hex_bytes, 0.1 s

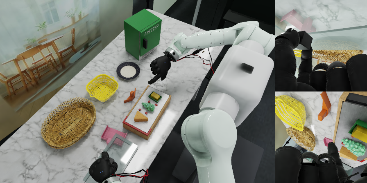R 88 935 739, -15 97 -18, 81 22 55, 67, tips -21 -101 205, -13 -185 196, -10 -130 105, 7 -131 92, 23 -123 99. L -115 938 289, 31 79 53, -86 -1 51, 19, tips -19 130 205, -28 162 189, -21 130 100, -12 126 86, 11 123 92. Camera 1079, 0 82 57, 100 0 0

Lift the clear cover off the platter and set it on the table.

79F7A181D7EB84277F49B8008008008008008008008008008008008008008008008B07C37D2800800800FFF800800800800800800800800800800800800800800800
